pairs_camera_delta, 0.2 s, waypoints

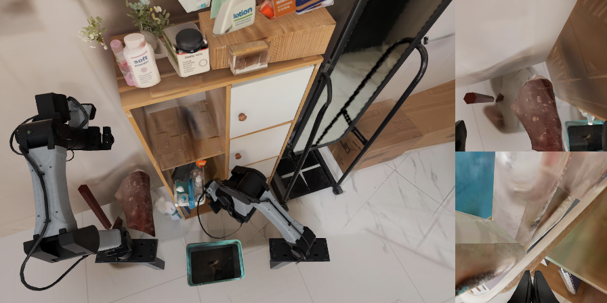R -89 202 1173, -66 -11 74, 61 -65 45, 4. L -409 -36 797, -3 0 100, 100 -2 3, 98. Camera 1548, 1 -48 -88

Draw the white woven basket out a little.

R: position x=-13 y=+7 z=-4 rotation rx=-0.2 ry=-1.0 rz=-0.5 grip=+1 | L: position x=+0 y=+0 z=+0
